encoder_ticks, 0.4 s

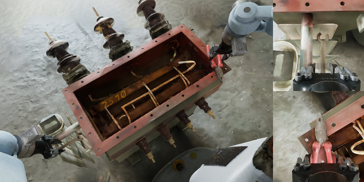R joints -85 -30 52 113 6 20 -69, 398 -361 680, 9 -10 -99, 56 83 -3, 55. L joints 111 41 -45 -71 -55 -15 62, 491 414 595, -1 -31 -95, -100 3 0, 39. Camera 170 220 1461, 36 -23 -90, -58 -82 -3
1081,1709,2642,3331,2119,2279,1266,55,3310,2517,1534,1244,1423,1875,2754,39

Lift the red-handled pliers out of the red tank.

1081,1709,2642,3331,2119,2279,1266,14,3309,2515,1535,1244,1425,1873,2755,47
